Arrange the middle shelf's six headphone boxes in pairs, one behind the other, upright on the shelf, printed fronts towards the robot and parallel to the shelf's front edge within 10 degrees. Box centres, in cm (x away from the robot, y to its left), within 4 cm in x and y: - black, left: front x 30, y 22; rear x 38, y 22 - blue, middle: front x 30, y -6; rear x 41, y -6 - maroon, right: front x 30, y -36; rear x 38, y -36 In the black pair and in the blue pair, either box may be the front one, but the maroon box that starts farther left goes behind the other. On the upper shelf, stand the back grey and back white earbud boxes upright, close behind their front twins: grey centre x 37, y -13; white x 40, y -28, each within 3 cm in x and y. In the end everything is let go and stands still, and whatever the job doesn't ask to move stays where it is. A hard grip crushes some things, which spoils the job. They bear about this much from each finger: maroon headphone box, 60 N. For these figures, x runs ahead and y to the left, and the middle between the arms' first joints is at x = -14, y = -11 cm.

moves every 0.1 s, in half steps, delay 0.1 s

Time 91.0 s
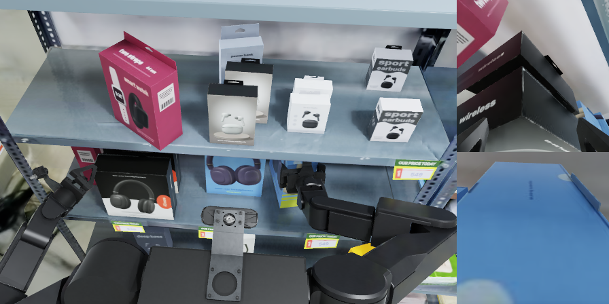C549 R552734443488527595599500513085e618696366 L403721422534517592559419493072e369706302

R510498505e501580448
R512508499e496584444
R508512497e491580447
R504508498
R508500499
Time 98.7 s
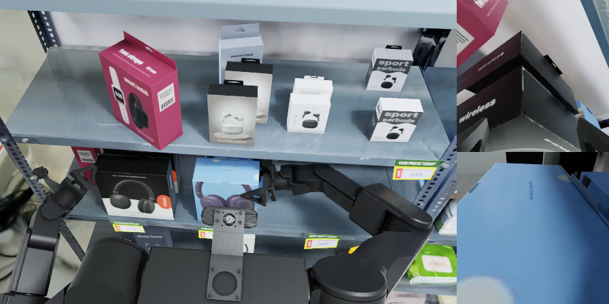C549 R510739426405528510511500599085e609701373 L403721422534517592559419493072e381724301

hold
hold
hold
hold
hold
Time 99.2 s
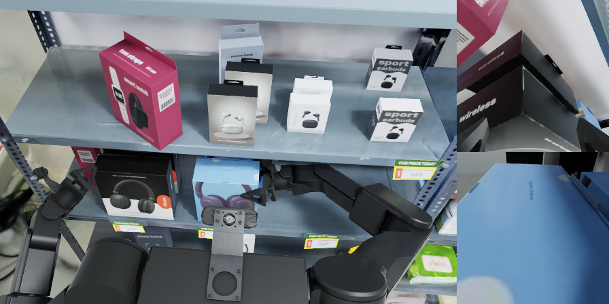C549 R510738426405528510511500599085e609701373 L403722422534517592559419493072e382725301

hold
R500506500
R500512500
R502510502502500500514
R502508502502500498510
R502504502500500498509
R504506502
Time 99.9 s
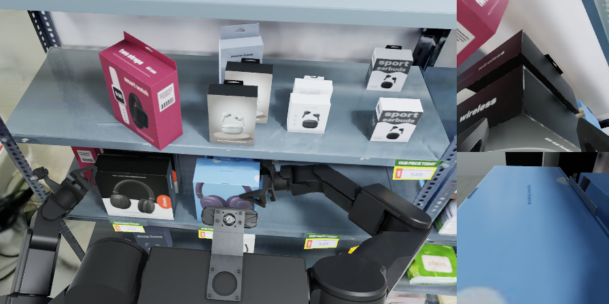C549 R510739426404527510511500599093e608701373 L403722422534517592559419494072e382725301

R504506502
R506506500
R506506500500500498507
R506506500500500498506
R504504502
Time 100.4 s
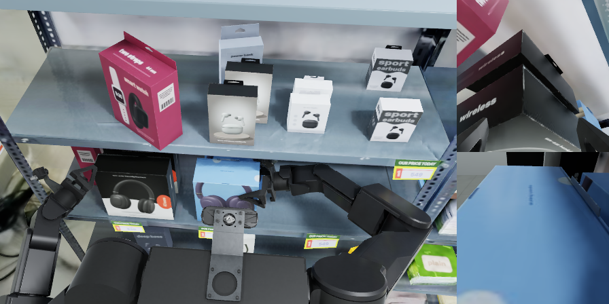C549 R510739426404527510510500599098e609701373 L403722422534517592559419494072e382725301

R504504502
R504504502
R502502502
R532502500
R562504496
R570506499
R577508507500506496500
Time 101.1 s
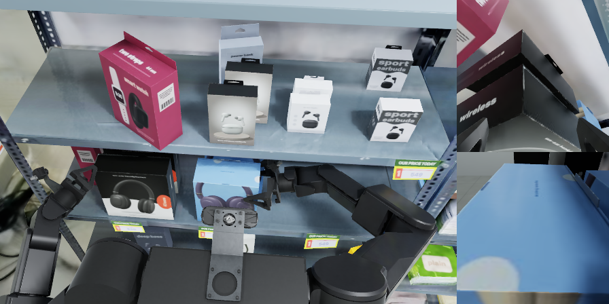C549 R519740424404528509509500600098e612699371 L403722422534517592559419494072e382725301

R572504503
R561502506
R548516535502502500500
R528526556502496500500
R519530579
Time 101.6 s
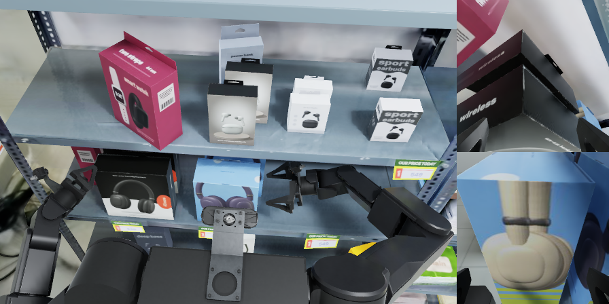C549 R531745428404528506507500600098e612697371 L403722422534517592559419494072e382725301

R509524580502500500500
R515530575500498500500
R514528567
R489514543
R471504518
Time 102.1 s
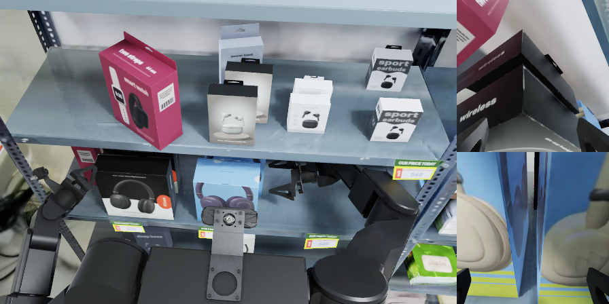C549 R532751441404529505505500600098e601697381 L403722422534517592559419494072e382725301

R456498503
R448496501
R462494498
R474494496
R509492483500506504500
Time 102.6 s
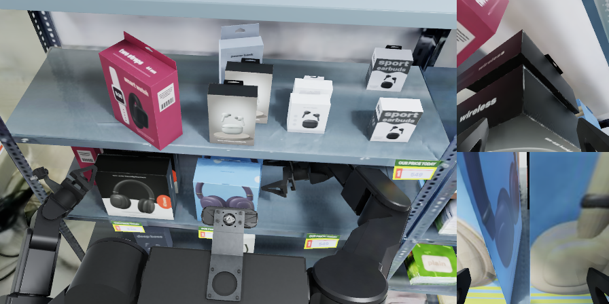C549 R527751443405530506507500600098e601698381 L403722422534517592559419494072e382725301

R538490471500514504500
R559488456500514506500
R561496446500522502500
R536492434500526504500
R507492429500510506500
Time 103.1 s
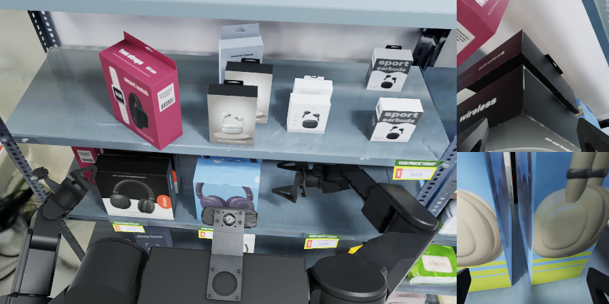C549 R540751434408529527528500596098e615700366 L403722422534517592559419494072e382725301

R501494426500512506500 L492508499501498514500
R506488435504526506500 L484514497502498528500
R499484428501514508500 L488516495499500520500
R509502421496516504500 L482522493497500522500
R510490435502528504500 L477526491498500532500
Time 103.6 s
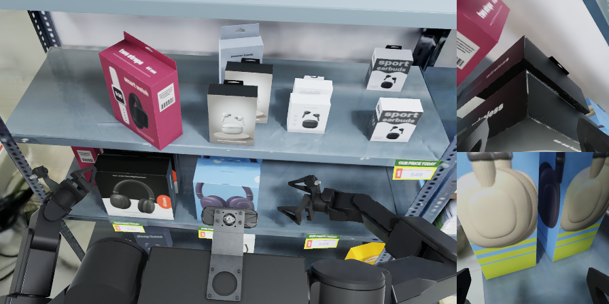C549 R544752425416528546547498588098e626702348 L401722421530518594571430491072e381724300

R497484430500514506500 L482526493495500522500
R503498422496514506500 L478530493495500522494
R512490437502528506500 L476532494498500530494
R500490432498516506500 L476532494495498522500
R503500426496516504500 L478530493495498522500
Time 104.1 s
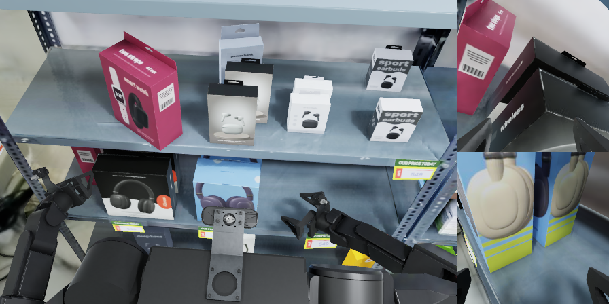C549 R548753409426527561563499577098e632701335 L398725420524522595584447491066e379720298

R514492439502528504500 L476530494498500530500
R504498436498516504500 L480530493493500522500
R504504432496516504500 L476530494494498524500
R514498441502528504500 L474528494498498532500
R504504436496516504500 L480528493495500520500
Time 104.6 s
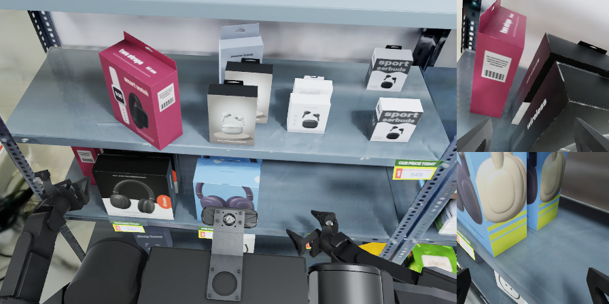C549 R554752399444523580581497558098e634700324 L394728419517524596595469491066e377717297

R504508434494516504500 L478530497495500520495
R518502441500528502500 L472530502498500530495
R506510439496518502500 L476530500495500522500
R500512440494516504500 L473528524493498518493
R516506445500526504500 L467528550496498524493
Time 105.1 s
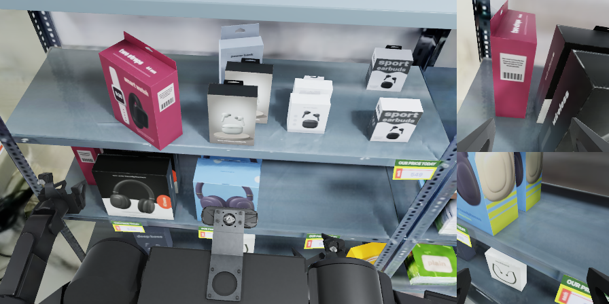C549 R561755386464523590592496538098e634703316 L390734422511527596599489491055e375715300

R504510446496518506500 L469518548497498518500
R501512450496516506500 L471506554499498514508
R507504457500522504500 L478514562497500512507
R506516445494522504500 L479514572499500510500
R505514448496522506500 L478510570499498510526
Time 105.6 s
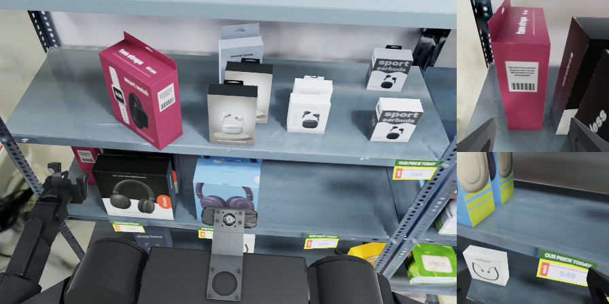C549 R565759374481523595598496520098e632707309 L387735437509526596600498492065e374716313

R507512453498522506500 L488514563496500504526
R505510460498520506500 L496512556496502502515
R506506472498516506500 L491514545
R506502476498516506500 L487518523
R506502476498516504500 L488518505
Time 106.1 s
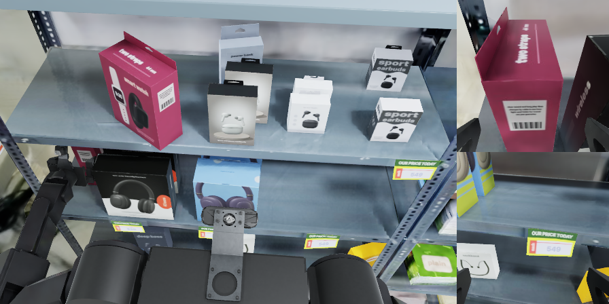C549 R569761367495523597600497506098e630711303 L387734448509526596600500490085e374717324

R500504476498512504500 L492518497
R501502482500510504500 L494516496
R505502486500510504500 L494516496
R503504486498510504500 L494516496
R503504484498510502500 L494514496
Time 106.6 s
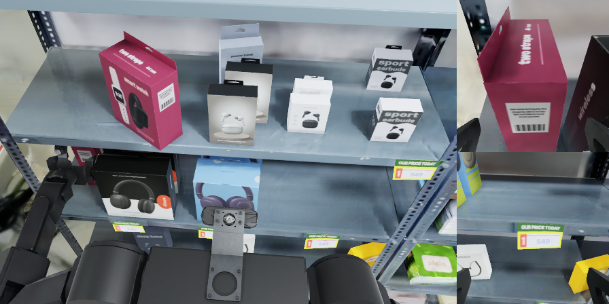C549 R570763362503523597600498497098e628714298 L386735448509527596600500491085e374716325

R503504484498508502500 L496508498
R501502488498506504500 L498504500
R502500494
hold
hold
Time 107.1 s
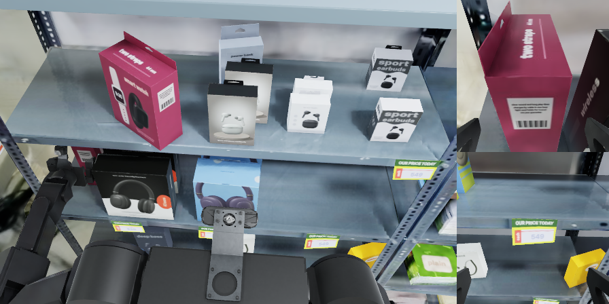C549 R571763361506523597600498495098e627714296 L386736448509528596600500491085e374716325

R498500498
hold
R496498498
R496498498
hold
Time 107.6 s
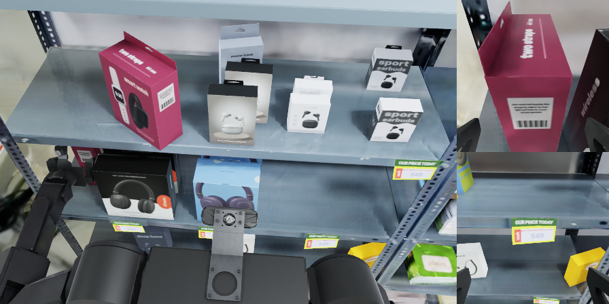C549 R571763361506524597600499494098e627714296 L386736448509528596600500491085e374717326

hold
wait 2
L502502528
L502504556
L501498576
L503502574
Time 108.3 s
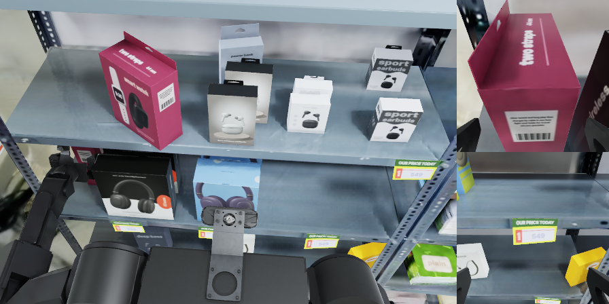C549 R571763361506524597600500494098e627715296 L386736456509528596600501490085e375717331

L503510544
L502508538
L503504540
L505500548
L506500534
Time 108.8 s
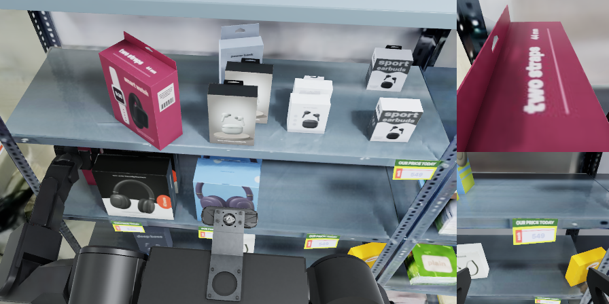C549 R571763361506524597600500494098e627715296 L386737467509529595600501491085e378718342

L503504516500498498460
L504502506500498498460
L506500504502500498460
L508498503502500498460
L506500504500500498460
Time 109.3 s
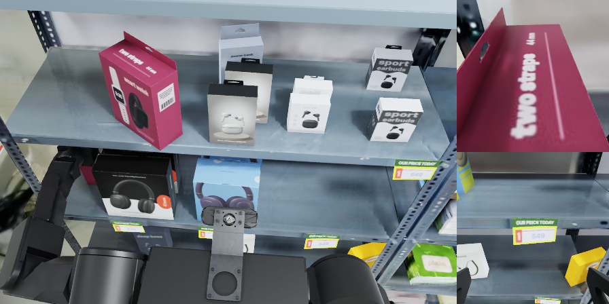C549 R571763361506524597600500494098e627715296 L386738468508529595600501491068e379718345

L508500503502500498460
L508498503
L508500503
L502474502
L498448502
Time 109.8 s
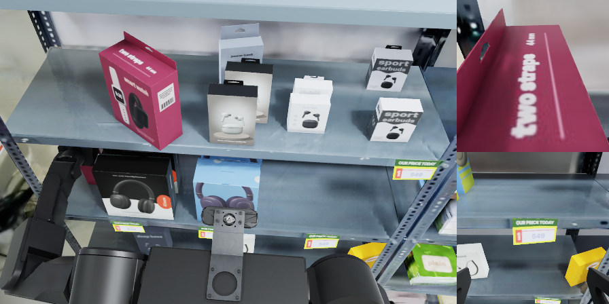C549 R571763361506524597600500494098e627715296 L386738468508530595600499492067e380718345

L498454500
L498460500506502504490
L494466500506502504490
L492466501506500504490
L492466501506500504490
L494466500506502504490
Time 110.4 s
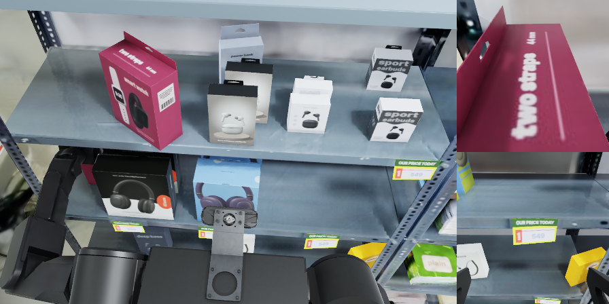C549 R571763361506524597600500494098e627715296 L388736468509531595600499491067e380718345

L490472501
L488480501
L496486502
L500492502
L500496500
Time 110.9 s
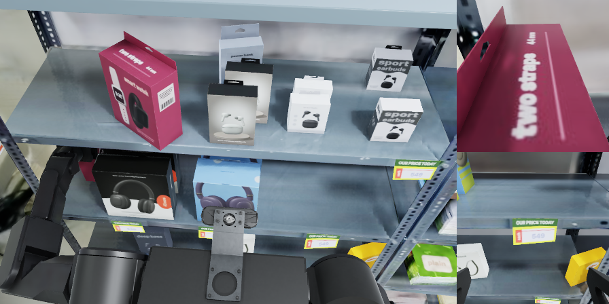C549 R571763361506524597600500494098e627715296 L386733468508529595600501491067e379717345

hold
hold
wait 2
L496500470
L494500440
L493504418
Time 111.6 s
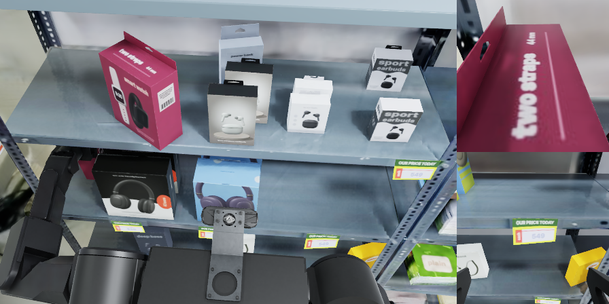C549 R571763360506524597600500494098e627715296 L386729464509526596600500491067e378717341

L498516442
L506510445
L504502436
L497502418
L498514444
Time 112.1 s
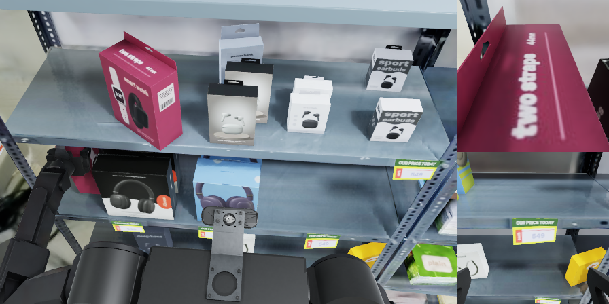C549 R571763360506524597600500494098e627715296 L384731447508528596600500491067e373714324

L504508446
L502502436
L497504418
L498516444
L500508446
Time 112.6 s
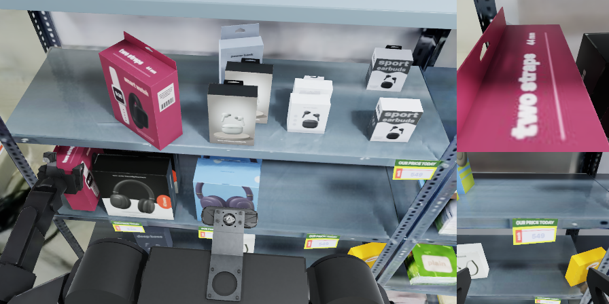C549 R571763360506524597600500494098e627715296 L384731433509528596600500491067e371710310

L498502436
L495504418
L498518442
L500512444
L502508432
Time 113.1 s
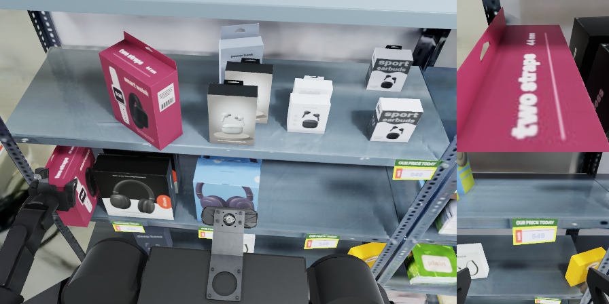C549 R571763360506524597600500494098e627715296 L382728420509527596599503490067e371706296

L498516412496500496490
L500528434494500494490
L496518438496500496490
L495508430
L494512412498500498490
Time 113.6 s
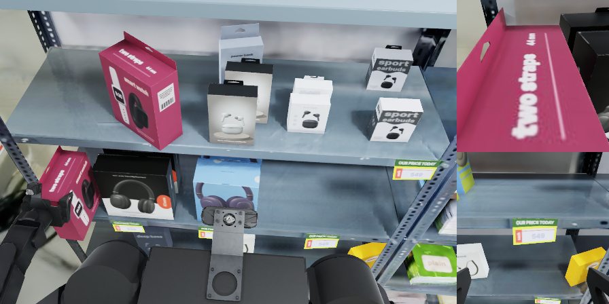C549 R571763360506524597600500494098e627715296 L383727407512527596599502487067e374703285

L494526434496498496490
L502520438496502498490
L511510429498506500490
L507514425496504500490
L526524432492508499490
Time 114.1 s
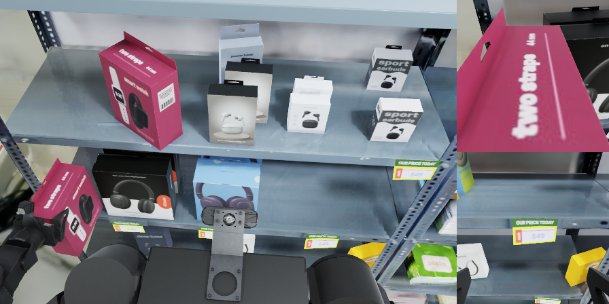C549 R571763360506524597600500494098e627715296 L386728392518527595598501481067e378699273

L544514443496516498490
L543508457498514500490
L544514467496512500490
L556514474496516500490
L577512477496522498490
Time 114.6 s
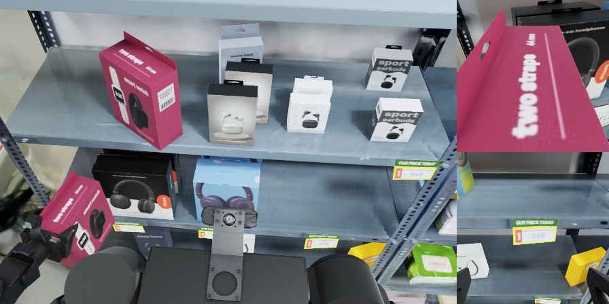C549 R571763360506524597600500494098e627715296 L399727385534526590593502464067e380696267

L551516481494514498490
L549514485494514498490
L559514486494518500490
L579512487496524500490
L557508488496516500490
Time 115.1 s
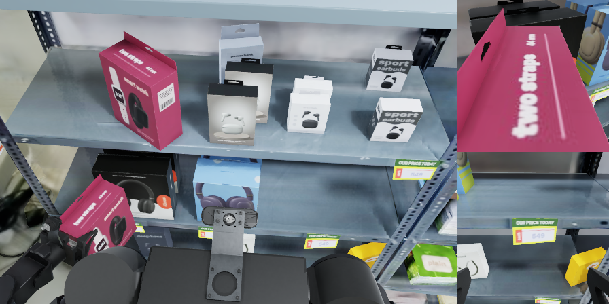C549 R571763360506524597600500494098e627715296 L413729382546528584587500452067e379696269

L554506494498514500490
L564504500498516500490
L584504499498522500490
L560502496500516500490
L556504498500514498490
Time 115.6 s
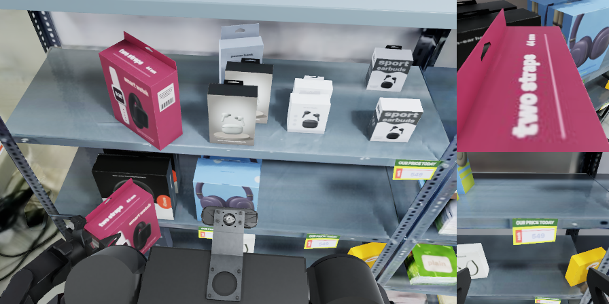C549 R571763360506524597600500494098e627715296 L428728382558528577580500440067e377699274

L562508500498514500490
L582504499498520500490
L560500496500514500490
L556502498500512500490
L562508500498514500490
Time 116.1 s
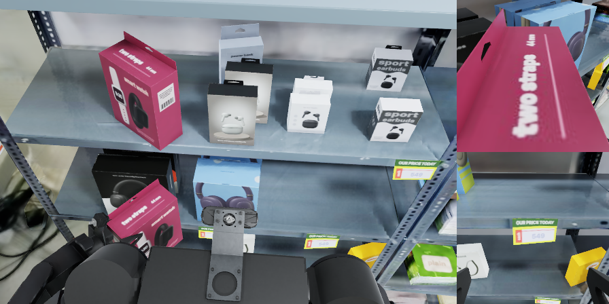C549 R571763360506524597600500494098e627715296 L442729384566529570573500431067e375704283

L582502499498520498490
L558500496498514500490
L556502496500512500490
L566506498498514500490
L584502499500520498490
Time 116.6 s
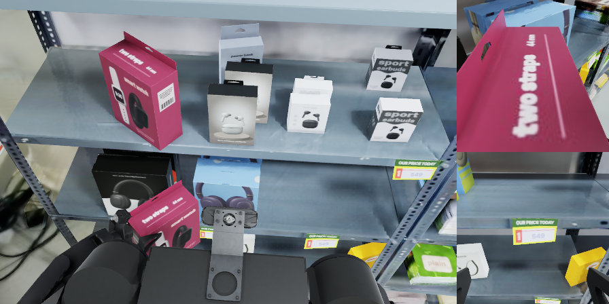C549 R571763360506524597600500494098e627715296 L456729384573530561564500423067e375711292

L558498498502512496490
L556502498500510496490
L568506498496510496490
L588498500500514494490
L562496498500510494490
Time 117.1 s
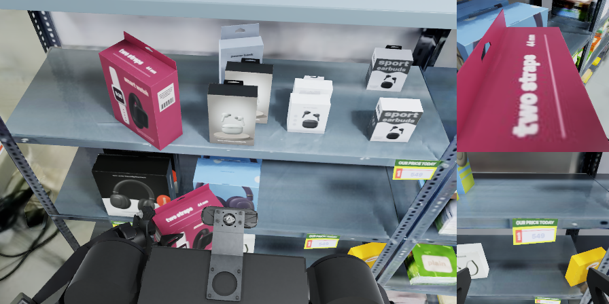C549 R571763360506524597600500494098e627715296 L472728385580530552554502416067e380723305

L562498496500508494490
L570504497498508498490e558566530
L592496496497510492490
L566490498499506490490
L562496494500506494490
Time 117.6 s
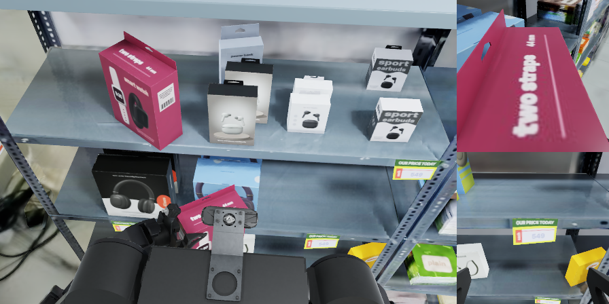C549 R571763360506524597600500494098e627715296 L486728385584529546549500413067e390735314

L570502497
L594494496497506492490
L570494493497504492490
L562500496
L568508500498502498490
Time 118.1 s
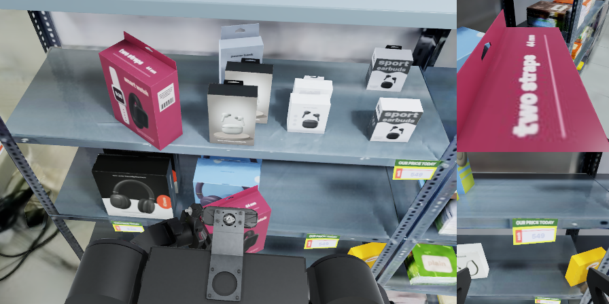C549 R571763360506524597600500494098e627715296 L500728385583531546548502412067e404745321

L596496494497506492490
L568498498498504496490
L566502496494504494490
L572508499e583532513
L596502498496504496490
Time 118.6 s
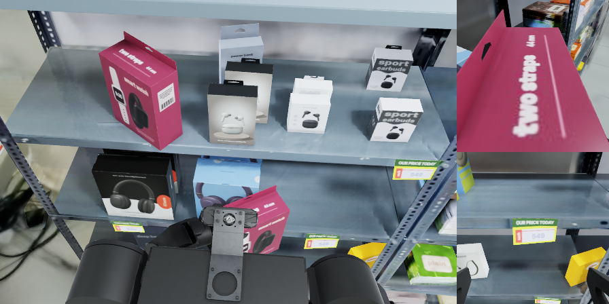C549 R571763360506524597600500494098e627715296 L515728385584530545546502411067e418752325

L574498495496504494490
L568500496498504496490
L574506499
L598500494494506496490
L574498491496506496490
